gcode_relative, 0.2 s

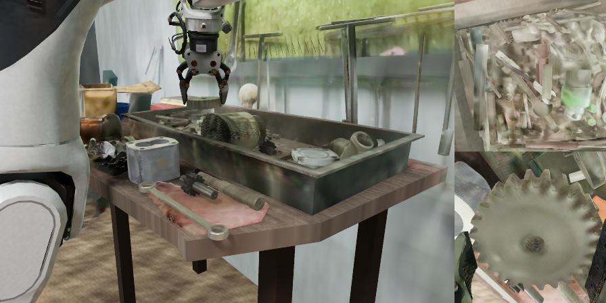R 316 -29 148, 8 15 -99, 83 -55 -2, 77. L 560 232 300, 56 -10 -82, -15 -99 2, 120. Camera -135 -668 265, 60 75 -28, 78 -63 0

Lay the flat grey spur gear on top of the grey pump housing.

T1 G91 G1 X-42.9 Y7.6 Z-6.8 A1.0 B-0.4 C9.3 S36.5
